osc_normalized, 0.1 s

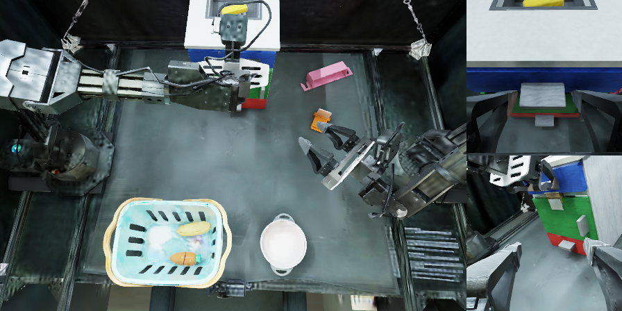R 9 -154 229, 70 72 2, 68 -66 -32, 63. L 176 23 234, 79 0 -61, -1 -100 -1, 63. Camera -244 3 777, 34 2 -94, 3 -100 -1

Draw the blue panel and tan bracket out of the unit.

[0.000, 0.000, 0.000, 0.000, 0.000, 0.000, -0.99, 0.000, 0.000, 0.000, 0.000, 0.000, 0.000, -1.00]
